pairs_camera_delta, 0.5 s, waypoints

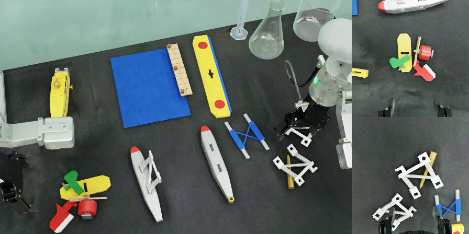R 248 29 891, -12 52 84, -97 14 -22, 69. L -263 125 775, 20 47 86, 25 82 -51, 71. Camera 821, 0 -53 -85

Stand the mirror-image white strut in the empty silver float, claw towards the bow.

R: position x=-18 y=+34 z=-18 rotation rx=+6.1 ry=-16.8 rz=-24.4 grip=+1 | L: position x=+0 y=+0 z=+0 rotation rx=-0.1 ry=+0.0 rz=+0.0
